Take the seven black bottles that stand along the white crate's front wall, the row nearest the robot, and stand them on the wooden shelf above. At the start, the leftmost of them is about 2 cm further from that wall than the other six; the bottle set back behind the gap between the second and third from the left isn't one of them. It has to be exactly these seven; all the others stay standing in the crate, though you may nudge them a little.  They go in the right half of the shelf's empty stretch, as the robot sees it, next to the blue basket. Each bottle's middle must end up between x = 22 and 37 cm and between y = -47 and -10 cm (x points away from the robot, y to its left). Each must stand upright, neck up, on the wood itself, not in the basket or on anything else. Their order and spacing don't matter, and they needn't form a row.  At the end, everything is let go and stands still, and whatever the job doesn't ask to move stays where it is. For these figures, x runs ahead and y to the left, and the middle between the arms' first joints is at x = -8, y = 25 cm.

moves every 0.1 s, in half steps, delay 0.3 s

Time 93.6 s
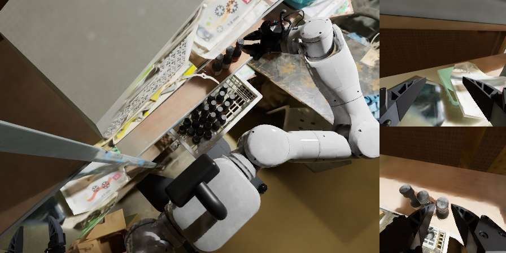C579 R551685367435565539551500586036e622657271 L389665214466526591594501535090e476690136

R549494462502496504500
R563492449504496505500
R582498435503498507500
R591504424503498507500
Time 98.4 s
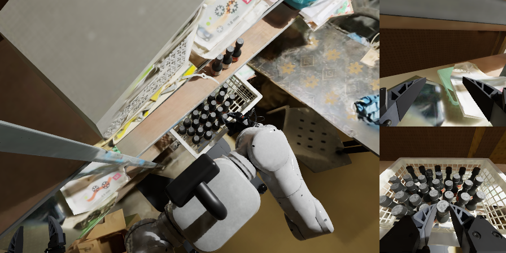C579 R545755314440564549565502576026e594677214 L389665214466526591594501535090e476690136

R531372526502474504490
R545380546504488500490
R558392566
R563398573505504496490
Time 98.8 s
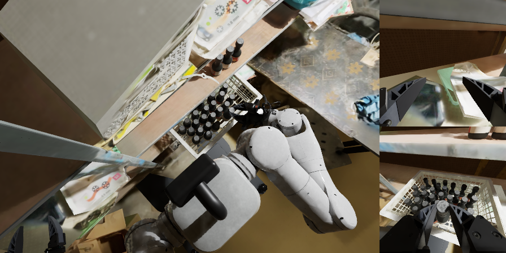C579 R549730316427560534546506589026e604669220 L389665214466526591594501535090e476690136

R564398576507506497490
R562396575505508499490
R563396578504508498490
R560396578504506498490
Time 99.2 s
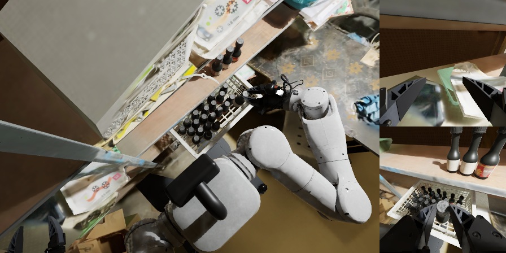C579 R561709330428559536547503588026e611664229 L389665214466526591594501535090e476690136

R558396577505506499490
R526416593504508498490
R493436608502508497490
R454468599
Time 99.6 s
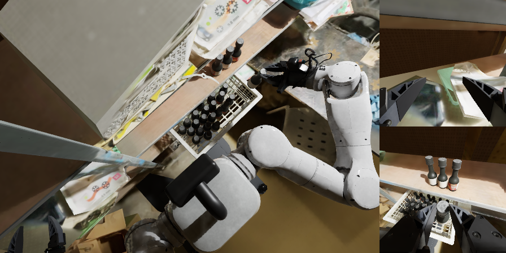C579 R574689345431559541552501585026e618659242 L389665214466526591594501535090e476690136

R438490587499502497490
R434504570
R440504560498498499490
R455508547498500499490
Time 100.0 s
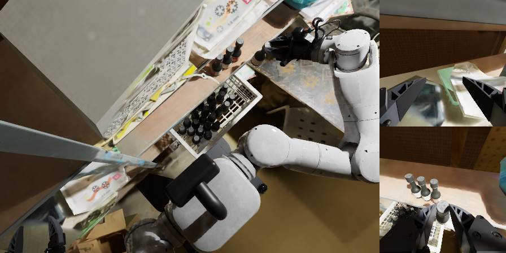C579 R569682365435561545557500582026e622656259 L389665214466526591594501535090e476690136

R461512537499500497490
R475516522498500496490
R484516511
R494508506
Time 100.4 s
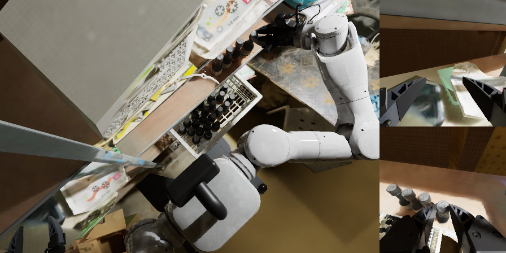C579 R559684375437563545558499582026e622657272 L389665214466526591594501535090e476690136

R496502502
hold
hold
R498502499498500499514
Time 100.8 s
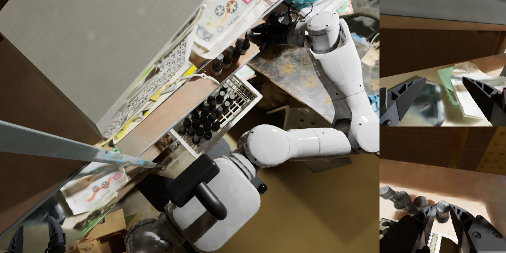C579 R558685377437564544557499582026e622657275 L389665214466526591594501535090e476690136

R498500499498500499512
R500500500500500500508
hold
hold
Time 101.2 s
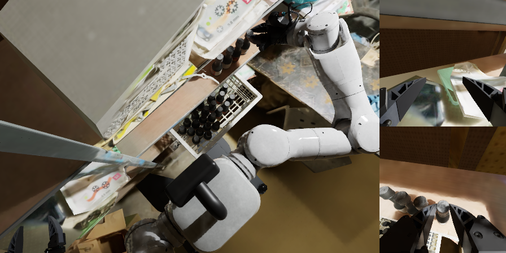C579 R558686376438565544558500582036e622657275 L389665214466526591594501535090e476690136

hold
R513496489501498503500
R526494476
R552494461501498503500
R562492448502496504500
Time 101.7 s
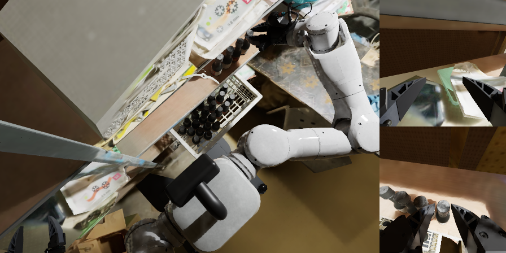C579 R558685376436564543556500583036e622657273 L389665214466526591594501535090e476690136

R583494433504496505500
R593496420504496505500
R569530413502498504500
R534560409502498504500
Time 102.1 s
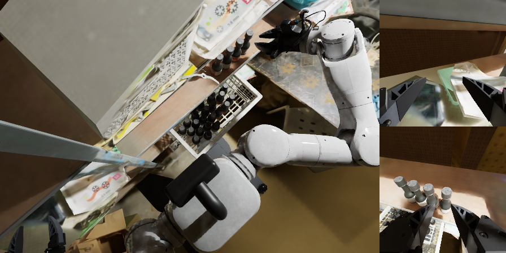C579 R569684365433561542552500585036e622657261 L389665214466526591594501535090e476690136

R485588416500496504500
R455600431500498504500
R438604437
R440602438500496504500
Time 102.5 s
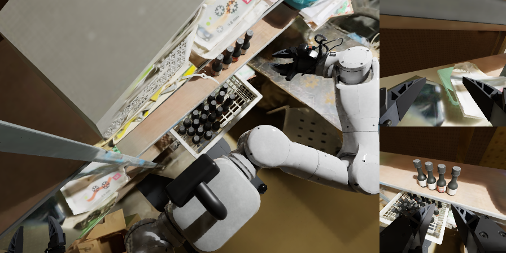C579 R577695348431559542551499586036e618661244 L389665214466526591594501535090e476690136

R438600437
R437600434
R436596431498504503500
R436594428498508503500
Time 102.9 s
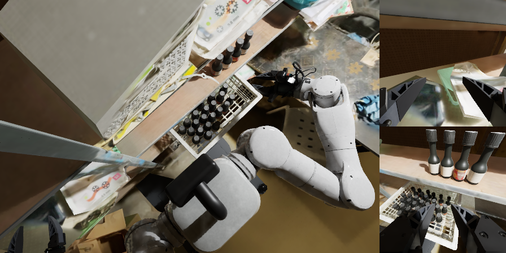C579 R566716336429558541549499587036e612667232 L389665214466526591594501535090e476690136

R436590424498510503500
R435586421498510503500
R442576425498512503500
R446566430496514502500
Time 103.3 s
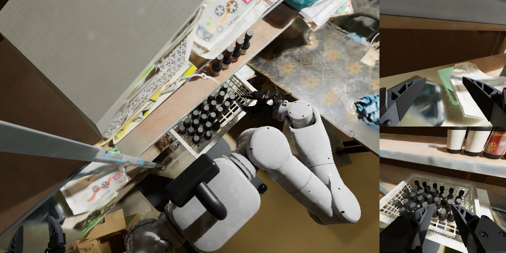C579 R554736322431558543552499585036e603671220 L389665214466526591594501535090e476690136

R457552439497516501500
R462542447497514501500
R473530460497510501500
R479522469497508501500e492480490
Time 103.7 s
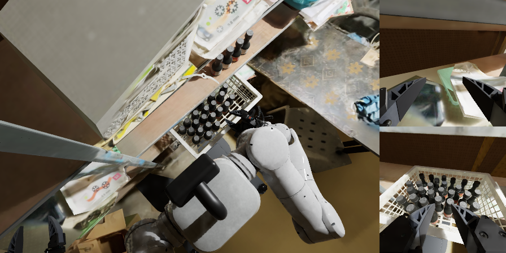C579 R544750309435558549560499580036e593671210 L389665214466526591594501535090e476690136

R491512483e505482499
R495506490
R501502498
hold
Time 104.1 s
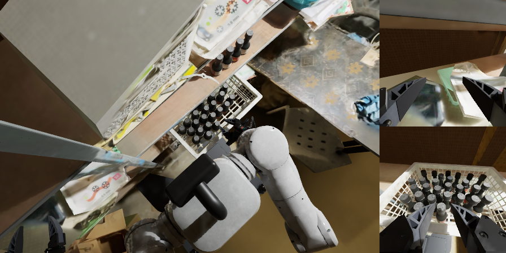C579 R539755302438559552565500576036e587669206 L389665214466526591594501535090e476690136

hold
R494514506496506495500
R487530513494514491500
R478530517494514494500
R480530514495510497500e516528517
R487528511e526522523
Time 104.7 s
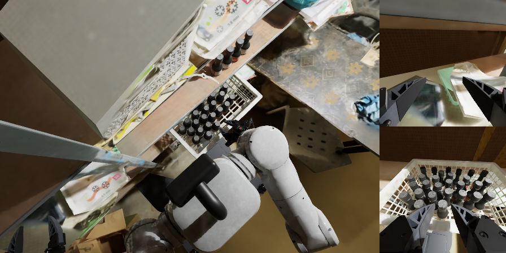C579 R539759303443563553568499573036e588670207 L389665214466526591594501535090e476690136

R488528504
R493522503
R496518502
R499510502498500499476
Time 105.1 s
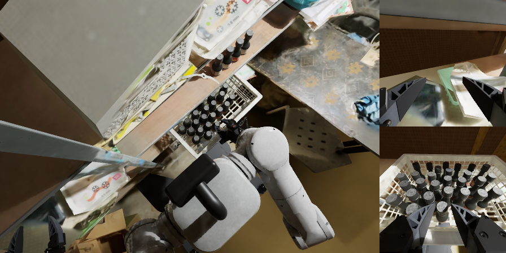C579 R536764306447565555571500570036e588675208 L389665214466526591594501535090e476690136

R499502502500500500476e514498508
R499498502500500500486e512496507
R498500499500500500487
R498500499500500500488
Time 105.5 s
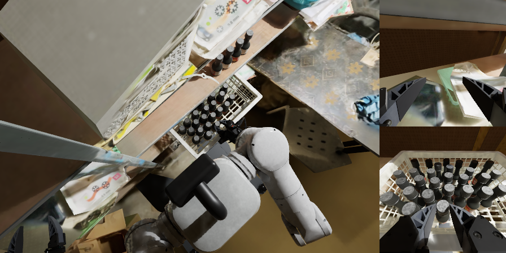C579 R536766306447565555572500570026e589678210 L389665214466526591594501535090e476690136

R498498499500500500488
hold
R502480501
R505460503
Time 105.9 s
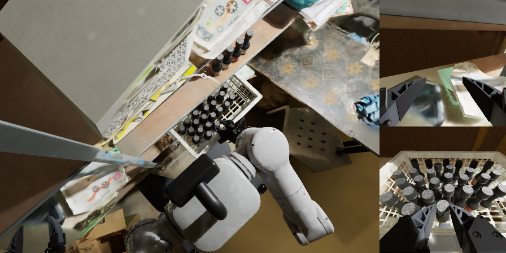C579 R536766306447565554571500570026e591676210 L389665214466526591594501535090e476690136

R512436507500484504490
R518422509498468508490
R527404517499454509490
R529390518498446511490
R540382531502452508490
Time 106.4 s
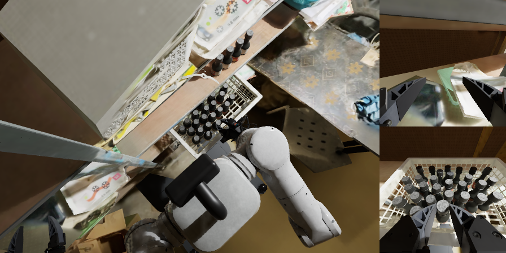C579 R537755306439564547563504577026e596671213 L389665214466526591594501535090e476690136

R545378541503460507490
R562404568504478500490
R577430593507490497490
R582436604508498495490
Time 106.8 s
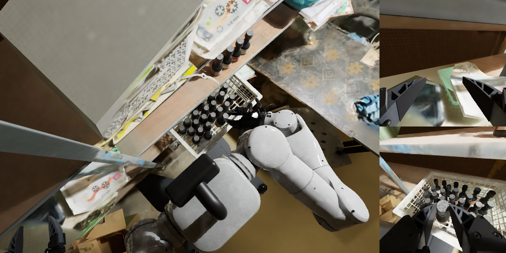C579 R543731311421557522533510594026e609664226 L389665214466526591594501535090e476690136

R581434603508502495490
R577426596507510497490
R578418592505514496490
R577408582505520496490
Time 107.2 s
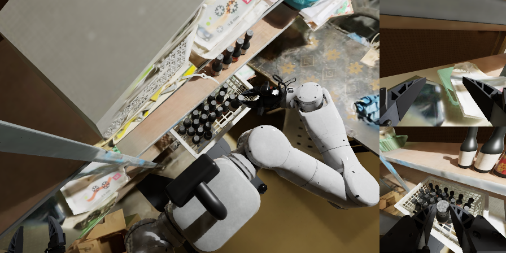C579 R559717329422558521530506595026e616662238 L389665214466526591594501535090e476690136

R575402576505524496490
R574398571505526499490
R571394569505528499490
R537410586504526498490
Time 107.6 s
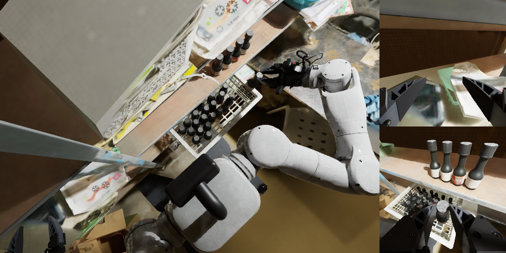C579 R575700346427560534544503590026e620659247 L389665214466526591594501535090e476690136

R505426604503522495490
R461464596500510496490
R438490587499504497490
R433504572497500498490
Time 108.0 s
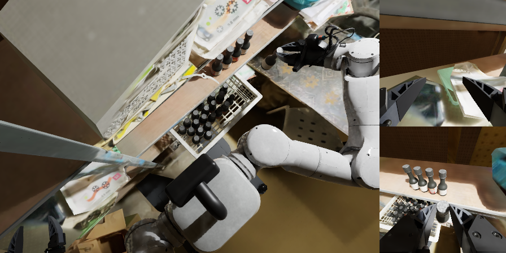C579 R583682364436560548560500580026e621655255 L389665214466526591594501535090e476690136

R441502563
R454508549498500496490
R462514540
R477516523497500498490
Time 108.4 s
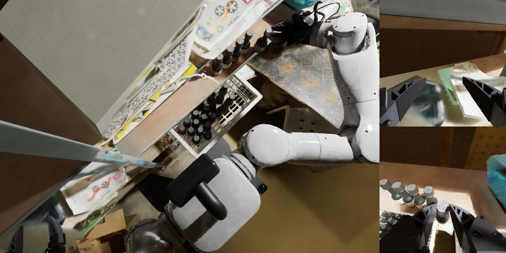C579 R572682379439562549562500578026e622654270 L389665214466526591594501535090e476690136

R487518511
R495508504
R497502501
hold
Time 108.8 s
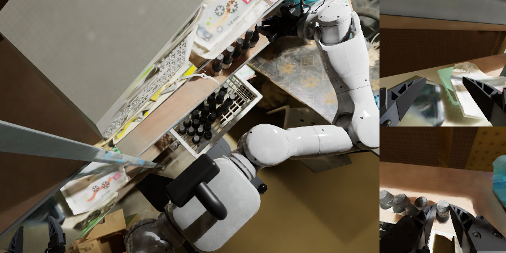C579 R567685385441565548563500578026e622655278 L389665214466526591594501535090e476690136

hold
R498500499498500499514
R498500499498500499512
R498500499500500500508
hold
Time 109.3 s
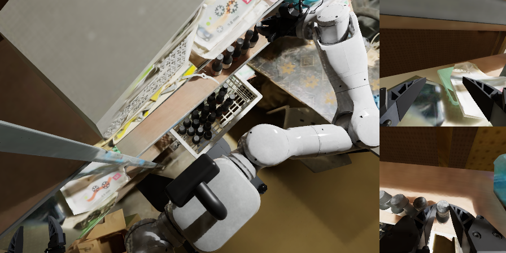C579 R567686385441565548563500578028e622655278 L389665214466526591594501535090e476690136

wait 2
R514496488
R529494475502498501500
R554492458503496502500
R568492445505496503500
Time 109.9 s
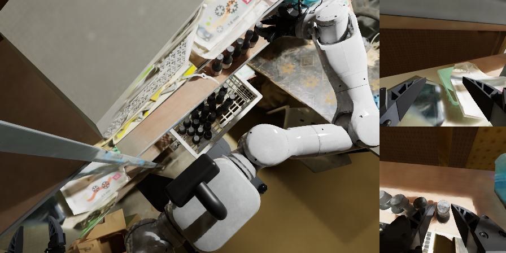C579 R567686384440565547562501578036e622655276 L389665214466526591594501535090e476690136

R587496426504496505500
R595500413503494507500
R558532404503494507500
R513562398502494504500
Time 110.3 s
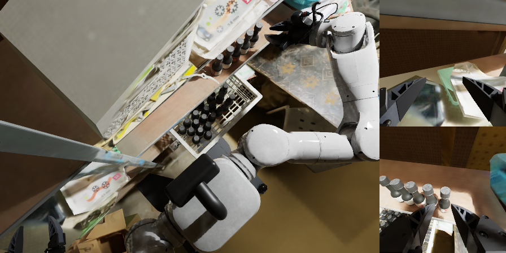C579 R579684372436561546558500582036e622655265 L389665214466526591594501535090e476690136

R460584403501490503500
R437588419499490502500
R422592425499490502500
R422592425501490503500
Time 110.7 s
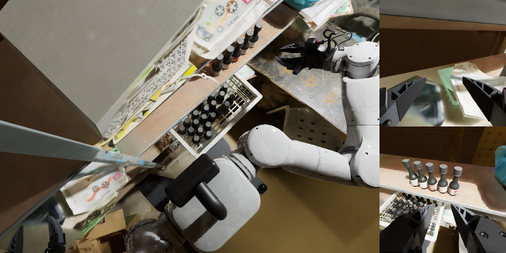C579 R584694353432558544554499584036e620659248 L389665214466526591594501535090e476690136

R423590423500490504500
R423588423498492503500
R424586421
R421584417499496502500
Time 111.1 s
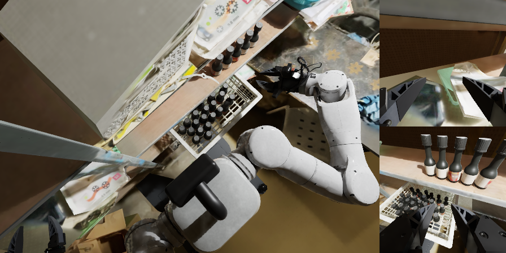C579 R568713339428557539547499588036e615665235 L389665214466526591594501535090e476690136

R422582413499500502500
R422578413499504502500
R424574409496508502500
R426572406496512502500
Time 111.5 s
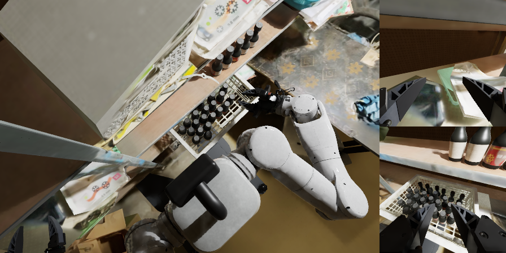C579 R553731323427557538545498589036e607668224 L389665214466526591594501535090e476690136

R433564410496514502500e421488429
R437554415496516502500e425480438
R449544429497516501500
R457536436497516501500
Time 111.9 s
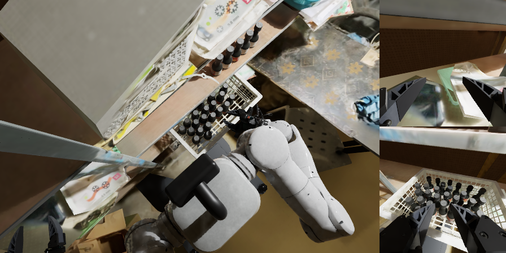C579 R539746305430558542551499586036e595667211 L389665214466526591594501535090e476690136

R470526454497512501500e489470491
R478522463496510500500e517472506
R487514476
R496506488
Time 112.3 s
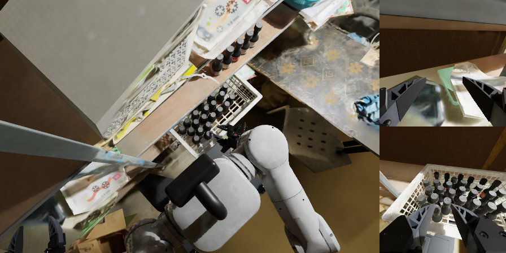C579 R530753294435558550560499580036e585663204 L389665214466526591594501535090e476690136

R502502497
R502502497
hold
hold
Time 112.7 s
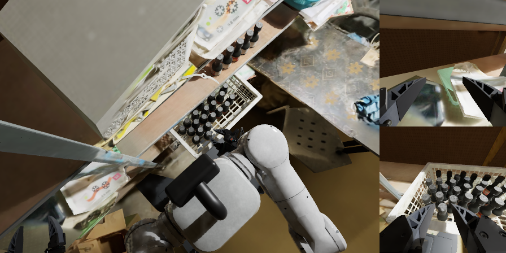C579 R529755291436559550561500579036e586661204 L389665214466526591594501535090e476690136

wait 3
R494516506492506490500
R486530512482514480500
R474526519486516485500e506540509
R475526518490512489500e519544519
R480528506492504493500
R485522510
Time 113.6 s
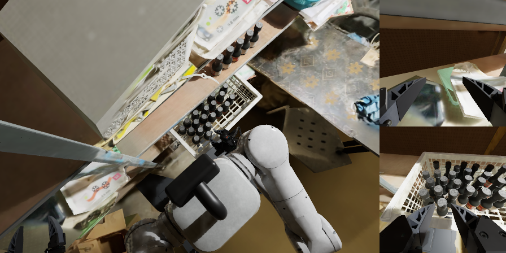C579 R528760292448570549568499574036e585665204 L389665214466526591594501535090e476690136

R492520505
R497518505e518518516
R499510502500500500476e523508516
R497502498500498500476
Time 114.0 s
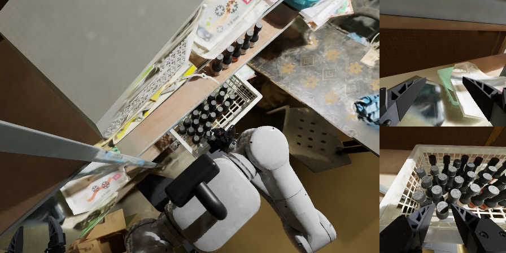C579 R525765294451573547569500572036e587671207 L389665214466526591594501535090e476690136

R498500499500500500486
R500500500499500502487
R500500500499500502487
hold
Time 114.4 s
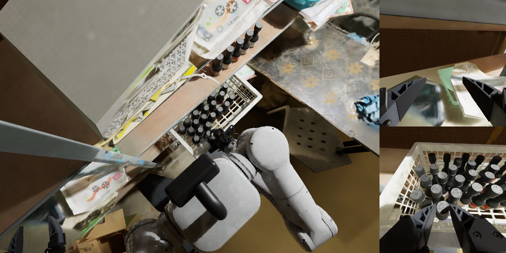C579 R524766294451573547569499573027e589673208 L389665214466526591594501535090e476690136

hold
R502480504
R504462505500498500490
R514452511496476507490
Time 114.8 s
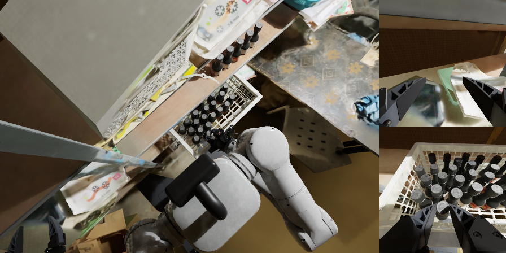C579 R524766294450573547569500573027e590672209 L389665214466526591594501535090e476690136

R523454516493454515490
R536436529499446513490
R536418529499448513490
R533392530499452513490
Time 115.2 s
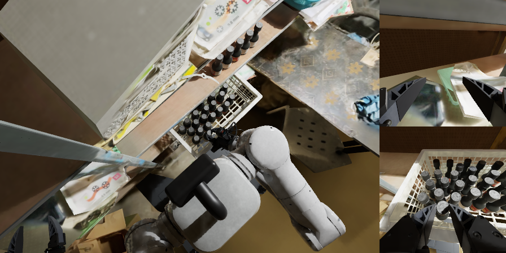C579 R526758294438571535556508583027e597669214 L389665214466526591594501535090e476690136

R535378531501454514490
R548388555505472508490
R565408579505488499490
R571426595507504492490
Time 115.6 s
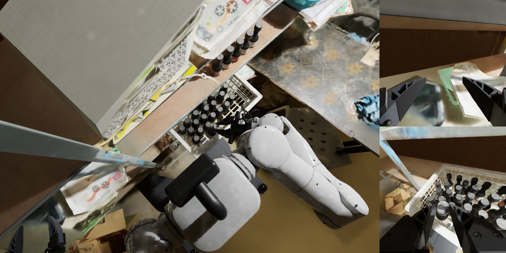C579 R532736299422562508522516596027e610665227 L389665214466526591594501535090e476690136

R574436606511514490490
R579438602510520492490
R582436596509522494490
R587434592508524495490
